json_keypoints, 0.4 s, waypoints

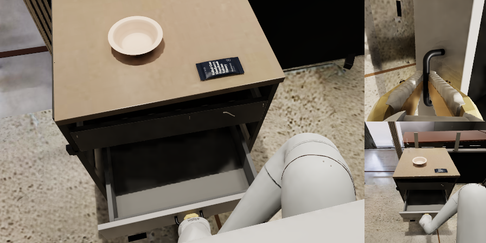R 407 -20 -384, 51 0 -86, 86 -1 51, 4. Camera 153 60 688, 51 -12 -85, -22 -98 0
{"arm": {"points": [346.2, -20.6, -280.9, 396.8, -20.0, -390.4, 417.6, -20.1, -378.2]}}

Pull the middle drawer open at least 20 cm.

{"arm": {"points": [337.0, -21.1, -281.7, 387.0, -20.8, -391.4, 407.4, -20.8, -379.5]}}
